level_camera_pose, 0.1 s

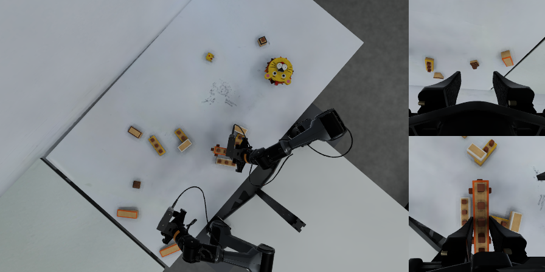R 122 1243 -24, -38 92 7, 19 0 98, 31. L -154 1173 -282, -48 82 30, -51 1 -86, 54. Camera 1340, 0 100 4, 100 0 0
R530811244462592507519500598031 L461793179452582530449501414054

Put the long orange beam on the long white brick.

R529810239462592507518500598000 L461793179452582530449501414055
